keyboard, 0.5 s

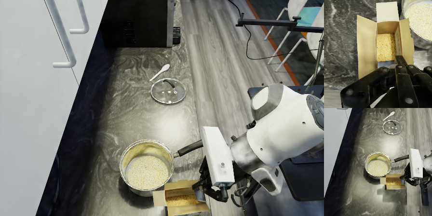R 94 578 214, -53 85 -7, -7 3 100, 0. Camera 739, 0 76 65, 100 0 0

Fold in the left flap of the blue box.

> a15 r23 s2 k5 e18 l6 z40
